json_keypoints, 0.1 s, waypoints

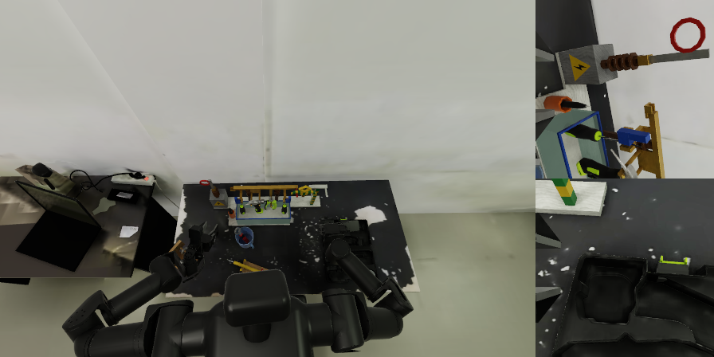R 403 -328 78, 39 -1 -92, -92 -4 -39, 37. L 393 208 201, 83 -26 -50, -30 -95 0, 45. Camera 44 -28 1300, 46 -3 -89, -6 -100 0
{"right": {"points": [356.0, -326.9, 188.0, 429.6, -326.8, 89.0, 376.8, -329.1, 66.4]}, "left": {"points": [293.7, 239.4, 260.8, 383.1, 177.1, 200.8, 402.6, 239.3, 200.7]}}

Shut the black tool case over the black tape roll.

{"right": {"points": [416.9, -371.0, 193.5, 461.5, -372.5, 78.4, 404.2, -371.2, 70.7]}, "left": {"points": [293.6, 239.5, 260.5, 382.7, 176.5, 200.5, 402.6, 239.9, 200.4]}}
